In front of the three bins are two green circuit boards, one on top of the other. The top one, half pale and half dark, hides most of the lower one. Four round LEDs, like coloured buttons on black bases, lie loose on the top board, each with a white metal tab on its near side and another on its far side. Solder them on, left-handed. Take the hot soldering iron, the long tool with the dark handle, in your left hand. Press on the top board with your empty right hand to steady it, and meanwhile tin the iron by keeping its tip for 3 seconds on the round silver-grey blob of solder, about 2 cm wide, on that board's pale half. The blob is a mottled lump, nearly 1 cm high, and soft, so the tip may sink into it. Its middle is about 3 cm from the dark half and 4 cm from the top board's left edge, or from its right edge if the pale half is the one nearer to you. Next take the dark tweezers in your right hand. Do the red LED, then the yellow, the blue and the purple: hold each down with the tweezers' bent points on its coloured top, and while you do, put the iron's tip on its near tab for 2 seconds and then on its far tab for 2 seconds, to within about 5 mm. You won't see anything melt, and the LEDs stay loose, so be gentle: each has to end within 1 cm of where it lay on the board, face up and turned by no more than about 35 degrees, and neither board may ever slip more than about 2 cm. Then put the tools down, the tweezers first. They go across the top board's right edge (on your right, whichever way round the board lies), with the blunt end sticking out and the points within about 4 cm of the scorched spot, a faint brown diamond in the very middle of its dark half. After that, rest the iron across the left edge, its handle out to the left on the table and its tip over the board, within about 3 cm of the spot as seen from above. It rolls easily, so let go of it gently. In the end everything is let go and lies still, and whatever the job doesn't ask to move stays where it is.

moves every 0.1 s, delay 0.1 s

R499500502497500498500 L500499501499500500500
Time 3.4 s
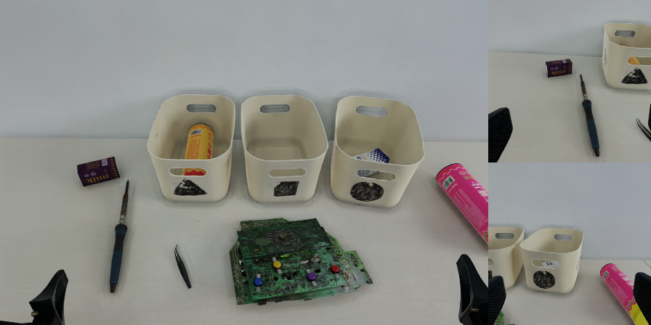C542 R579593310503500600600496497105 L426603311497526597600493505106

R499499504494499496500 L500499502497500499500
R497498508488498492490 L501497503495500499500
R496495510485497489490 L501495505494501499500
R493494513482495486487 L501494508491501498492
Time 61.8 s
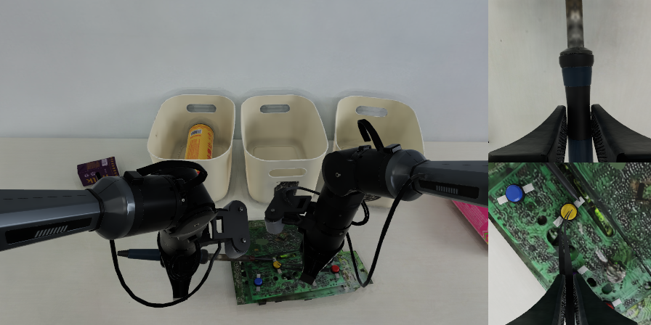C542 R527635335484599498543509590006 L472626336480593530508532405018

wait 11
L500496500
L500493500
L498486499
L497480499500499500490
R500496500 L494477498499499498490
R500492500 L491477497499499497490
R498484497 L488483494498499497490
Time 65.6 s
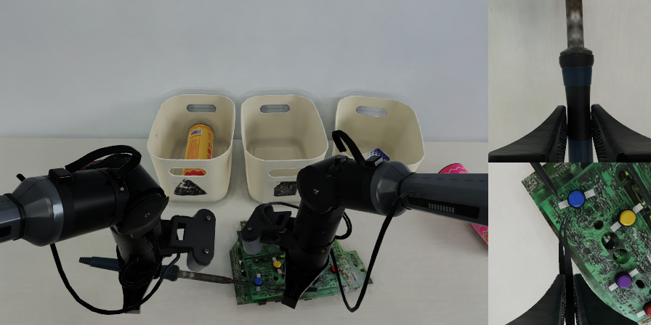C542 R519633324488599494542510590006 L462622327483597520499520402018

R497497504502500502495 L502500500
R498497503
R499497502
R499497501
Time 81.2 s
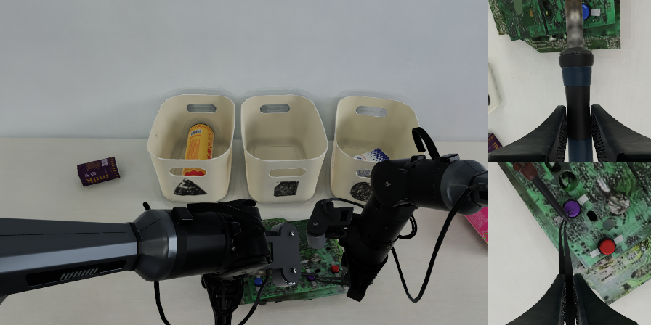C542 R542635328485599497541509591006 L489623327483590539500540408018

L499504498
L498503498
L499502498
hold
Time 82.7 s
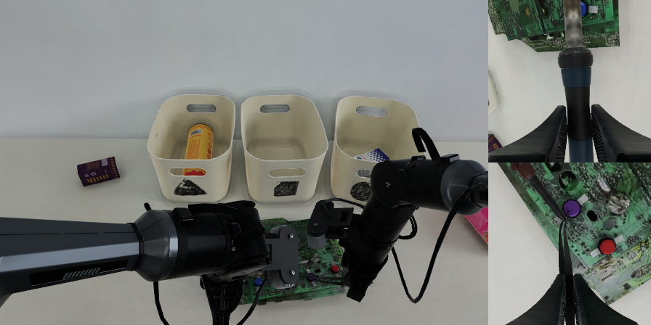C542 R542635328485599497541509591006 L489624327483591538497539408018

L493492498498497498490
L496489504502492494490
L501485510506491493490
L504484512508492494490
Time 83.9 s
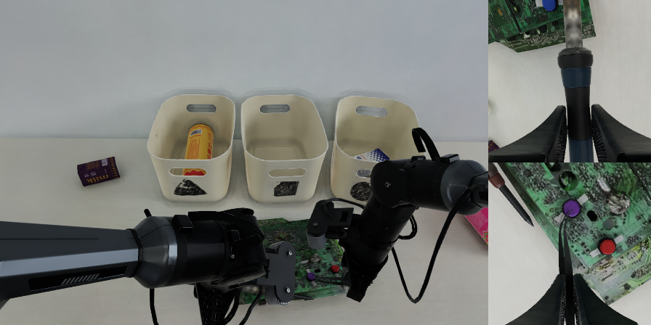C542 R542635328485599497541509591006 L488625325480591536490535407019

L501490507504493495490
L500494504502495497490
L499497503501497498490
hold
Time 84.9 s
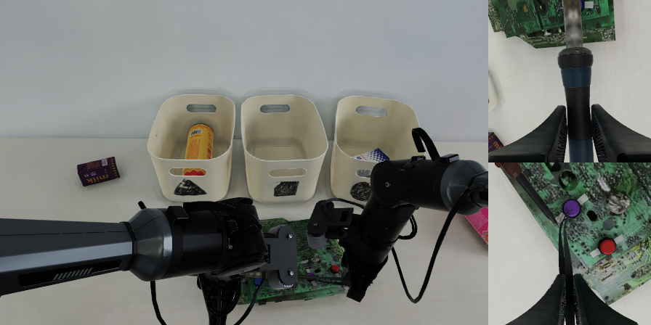C542 R542635328485599497541509591006 L488622326482591538497538408018

L496510498
L497509498
L499510499
L499511499
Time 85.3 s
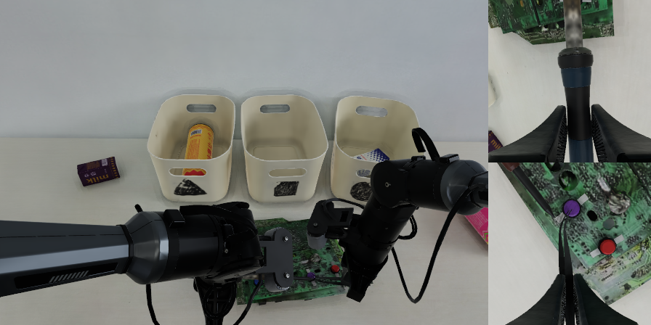C542 R542635328485599497541509591006 L487623326482591538497538408018

L499513499
L499512498
L500512498
L500512498
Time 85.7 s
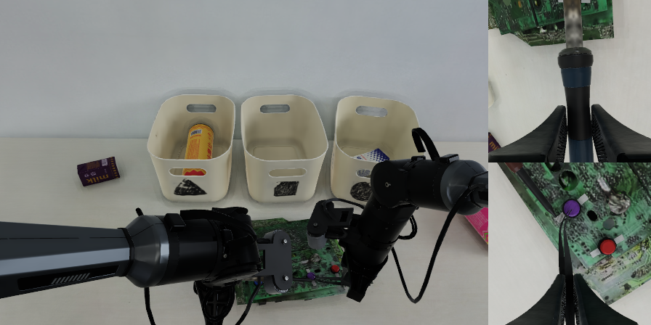C542 R542635328485599497541509591006 L486625326482591538498539408018

L500511498
L499509498
L499508498
L499507498
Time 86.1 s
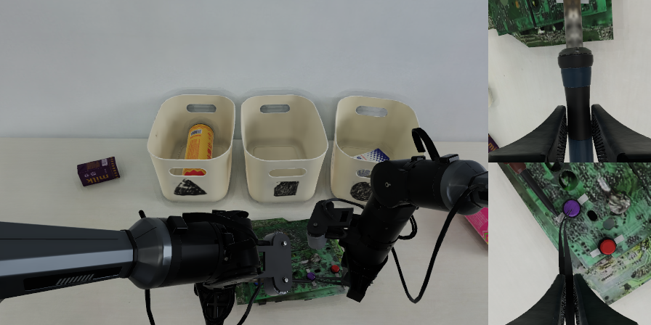C542 R542635328485599497541509591006 L486626326482591538498539408018

L500507498
L500507498
L499506498
L500503499
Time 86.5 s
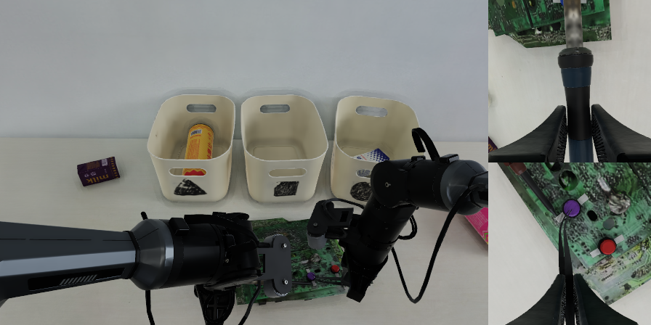C542 R542635328485599497541509591006 L486627326482591538497538408018

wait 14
L498498500
L496497499
L495494498499499499490
L493491497498498498490
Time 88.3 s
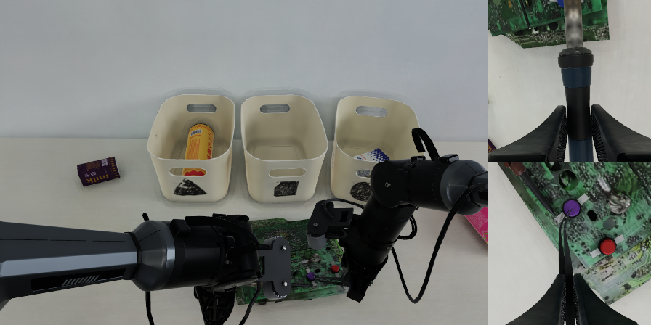C542 R542635328485599497541509591006 L486628326482591538497538408018

L493491498498498499490
L494493499
L497495500500500500490
L500494501501500500490
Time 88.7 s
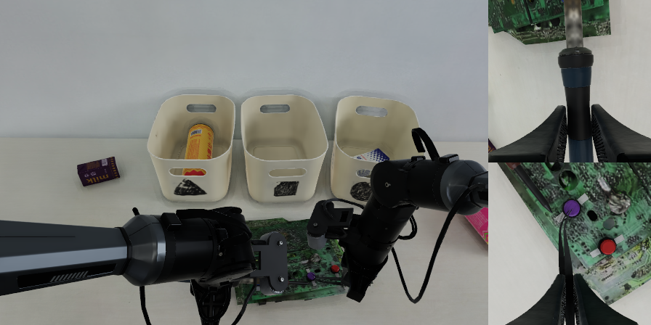C542 R542635328485599497541509591006 L485627326482591537497537407018

L503494501
L504494501502501501490
L502495501
L500497500
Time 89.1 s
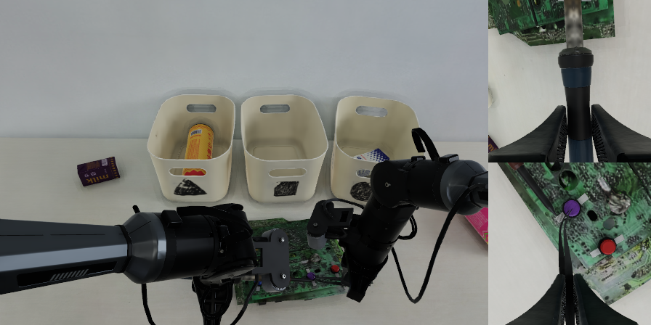C542 R542635328485599497541509591006 L486625327483591538497538408018

L499498499
L499499499
L499499499
hold
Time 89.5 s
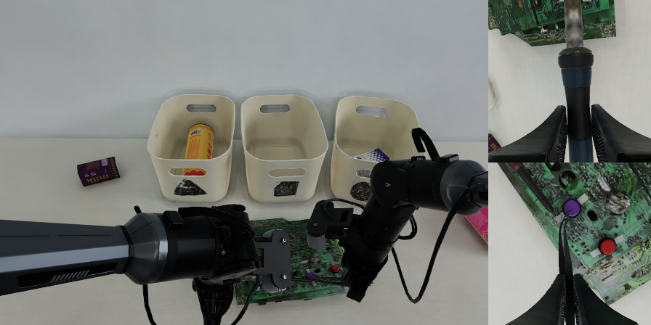C542 R542635328485599497541509591006 L486625327482591538496538408018

hold
hold
L501500500
L503500500
L504503500
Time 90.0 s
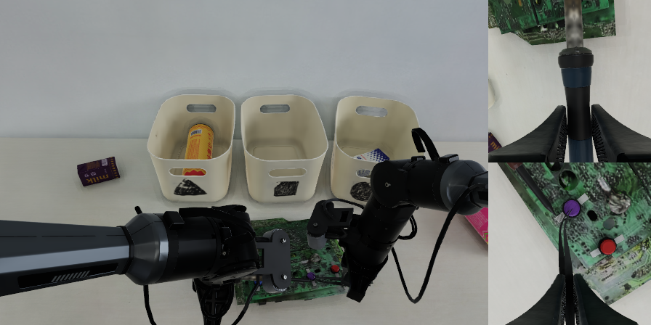C542 R542635328485599497541509591006 L486625327482591538497538408018

L503506500
L502508500
L501509500
L501507500
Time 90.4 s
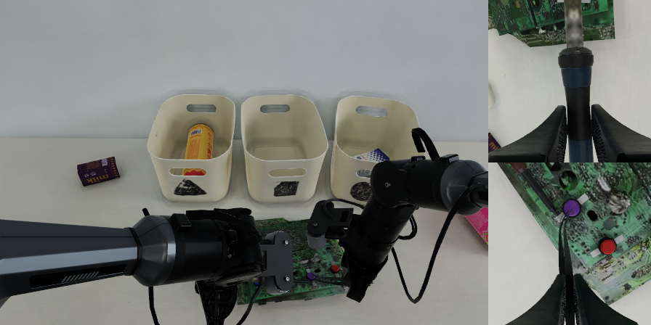C542 R542635328485599497541509591006 L487626327481590538497538408018

L501507499
L500507499
L500506498
L500505498
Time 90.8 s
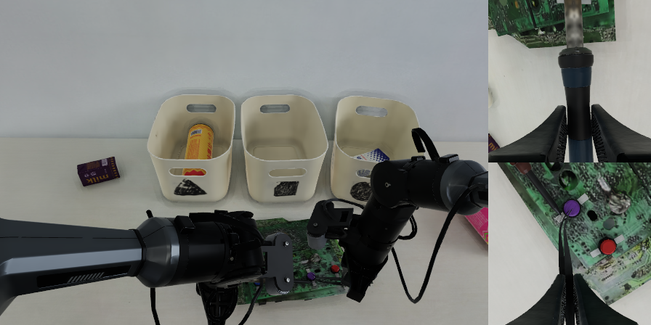C542 R542635328485599497541509591006 L487627327481590538497539408018

L499505498
L499505498
L499505498
L499504499
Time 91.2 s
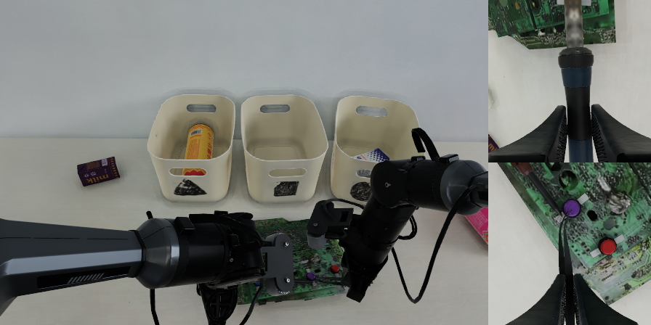C542 R542635328485599497541509591006 L487628327482590539498539408018

L499503499
L498502499
L498502499
L498502499
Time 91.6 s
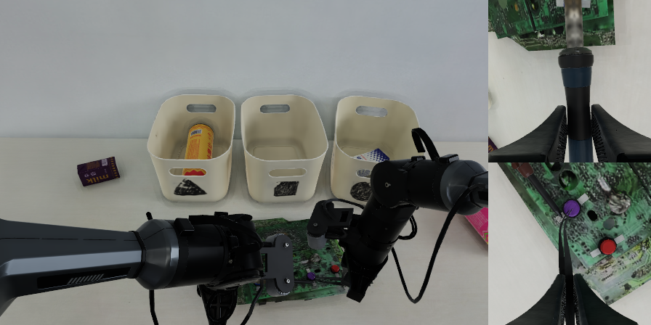C542 R542635328485599497541509591006 L487628327482590539498539408018

L498501499
hold
hold
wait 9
L499497499
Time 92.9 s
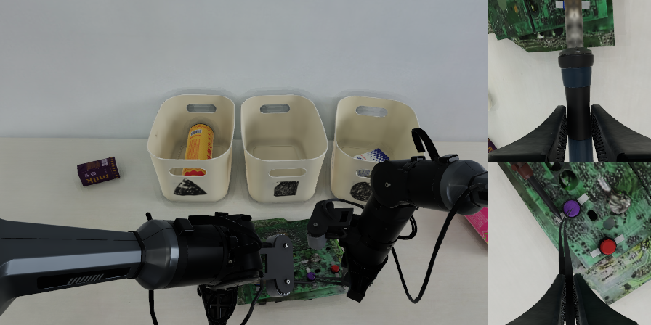C542 R542635328485599497541509591006 L487628327483591539497539408018

L498493499499499500490
L493489502498499499490
L487485504498498499490
L486486510499496498490
L489488515501495496490
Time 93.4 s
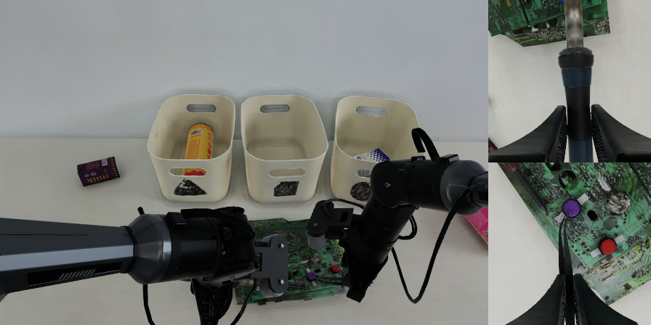C542 R542635328485599497541509591006 L484627327480591535494535406018

L494490515502495495490
L499490514502496494490
L502490513503497494490
L507490511504498495490
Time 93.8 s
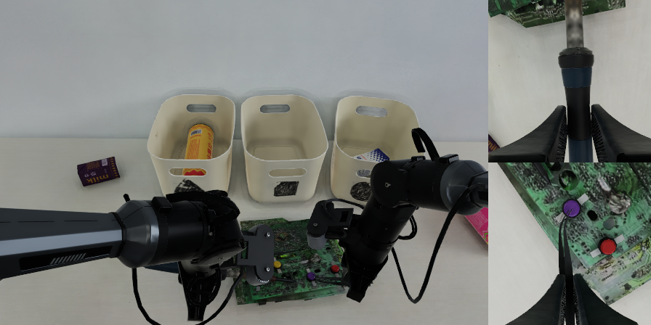C542 R542635328485599497541509591006 L480627330479592533495533406018

L510490510505498495490
L513492510505498495490
L515493511506498496490
L515494510505498496490
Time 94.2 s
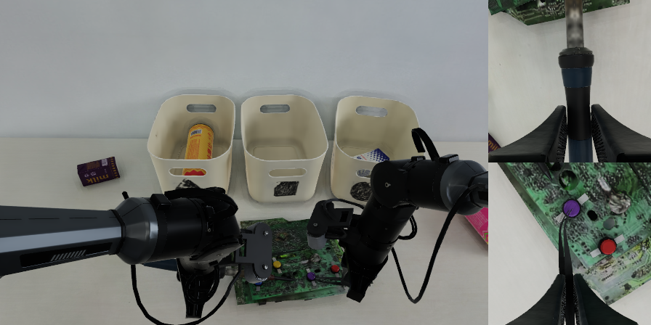C542 R542635328485599497541509591006 L480627331479592534494534406018

L515495509505498496490
L512495507504498495490
L511494506504498495490
L510494506504498495490
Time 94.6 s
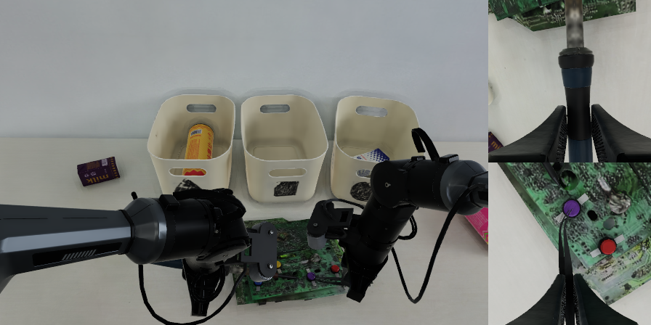C542 R542635328485599497541509591006 L481627332479591535494535406018

L510494506504498495490
L510494506504498495490
L509494506504498495490
L508494505503498496490
L506494504502498497490
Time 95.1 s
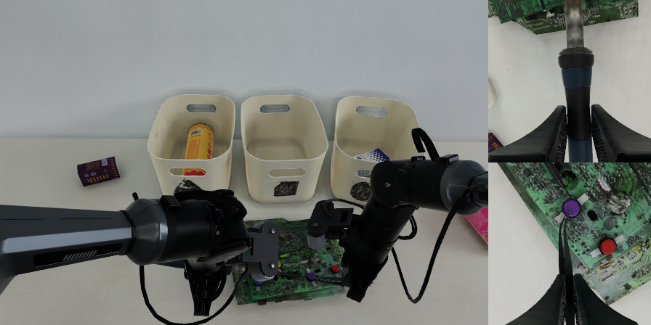C542 R542635328485599497541509591006 L483627332480591537495537407018

L504496503
L502498502
hold
hold
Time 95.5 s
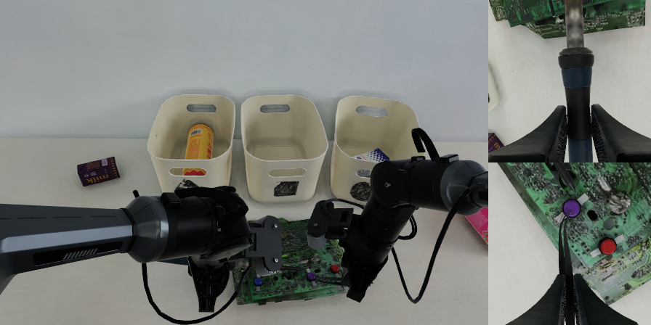C542 R542635328485599497541509591006 L484626333482591538497538407018

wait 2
L502500501
L504501502
L504503502
L503505501
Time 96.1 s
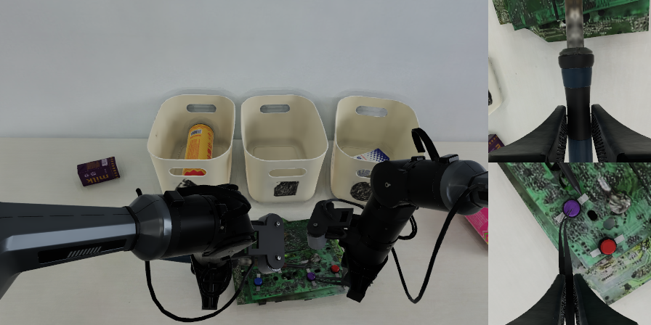C542 R542635328485599497541509591006 L485626334482591538497538408018

L501506500
L501507500
L501506500
L501505500
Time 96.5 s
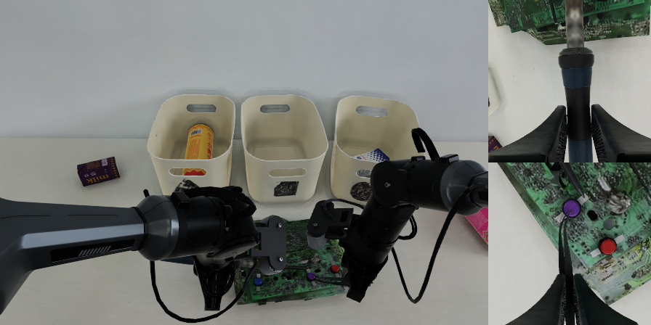C542 R542635328485599497541509591006 L486627334482591537498538407018

L500504499
L499503499
L499503499
L498503498
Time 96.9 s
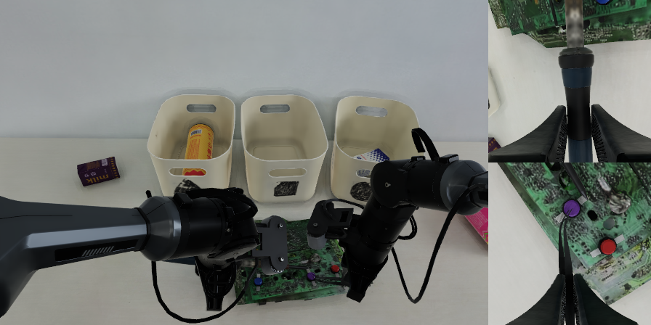C542 R542635328485599497541509591006 L486628334482591538498538407018

L498503498
L498502498
L499501499
hold
hold
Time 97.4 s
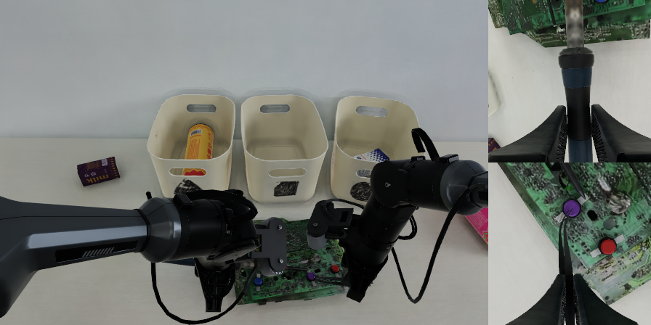C542 R542635328485599497541509591006 L486628334482591538497538407018

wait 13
L500497500
L500494500
L499488500
L499481500
R500499501 L495475499
R500497500 L492473499
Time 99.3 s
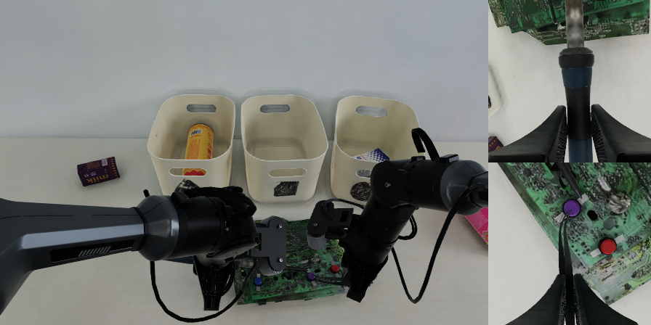C542 R542635328485599497541509591006 L485626334481591538496538407018

R499489501 L488477499
R499480501 L487482499
R499476505501498502495 L486491503499499496490
R498475509502497503495 L486500506497499495490
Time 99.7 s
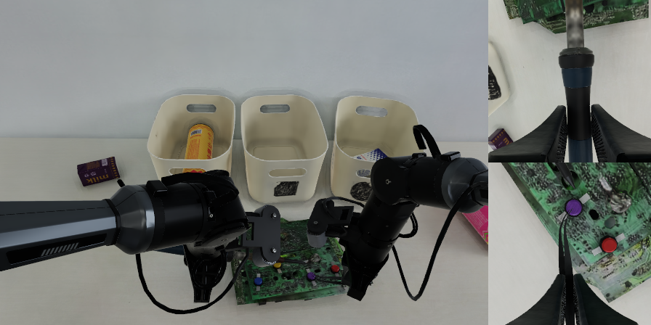C542 R542632327485599496541510591006 L482619334483591538496538408018

R497485516503493506495 L484509513494499491490
R497493522504489508495 L486514519492500487490
R494499528505485511495 L486518525490501483490
R493504533505483513495 L486522527489502481490
